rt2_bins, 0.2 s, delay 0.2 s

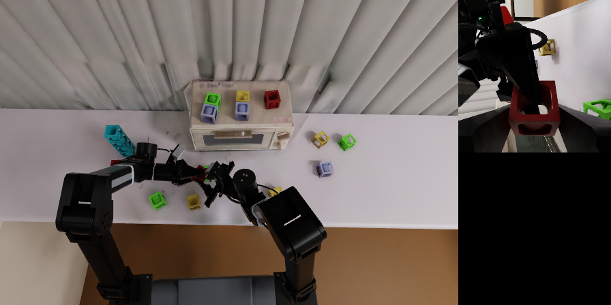R 339 40 138, 45 85 -28, -86 50 12, 45. L 341 49 140, 1 -96 -27, 2 27 -96, 44. Camera 56 -47 960, 41 -1 -91, -1 -100 0

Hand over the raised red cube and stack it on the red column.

0 128 129 128 128 129 128 61 127 128 128 129 129 128 181
